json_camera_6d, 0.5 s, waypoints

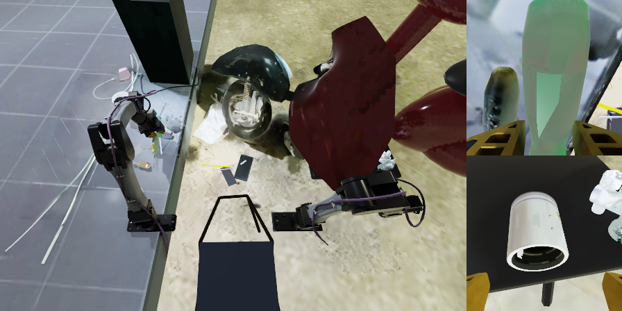R 590 100 861, 16 -58 80, 99 13 -10, 78. L -375 -112 987, 23 36 90, 93 -36 -10, 30. Camera 896, 1 -46 -89
{"right": {"position": [0.590, 0.100, 0.861], "rotation": [0.050, -0.806, -0.590, 0.986, 0.134, -0.099], "gripper": 0.078}, "left": {"position": [-0.375, -0.112, 0.987], "rotation": [-0.287, -0.861, 0.420, 0.929, -0.357, -0.099], "gripper": 0.030}}

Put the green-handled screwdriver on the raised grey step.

{"right": {"position": [0.590, 0.100, 0.861], "rotation": [0.050, -0.806, -0.590, 0.986, 0.134, -0.099], "gripper": 0.078}, "left": {"position": [-0.474, -0.128, 0.966], "rotation": [-0.392, -0.840, 0.375, 0.894, -0.444, -0.058], "gripper": 0.000}}
